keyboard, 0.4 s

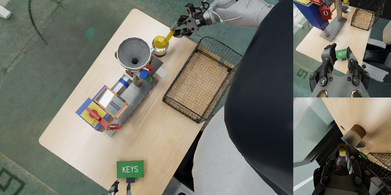R 118 997 509, -87 46 -18, 47 66 -58, 21. L -81 867 -130, 14 47 87, 99 0 -16, 29. Camera 1107, 0 98 20, 100 0 0

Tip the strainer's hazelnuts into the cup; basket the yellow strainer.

R> r3 x21
